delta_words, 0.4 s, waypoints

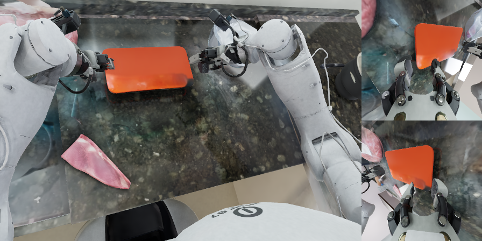R 248 624 425, -60 79 13, 80 57 21, 46. L -21 625 357, 45 80 40, 80 -56 21, 46. Camera 710, 29 90 33, 95 -30 0

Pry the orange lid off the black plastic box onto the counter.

R down 19 near 1 tipaway 0 close 1 L right 6 down 20 tipaway 0 close 1
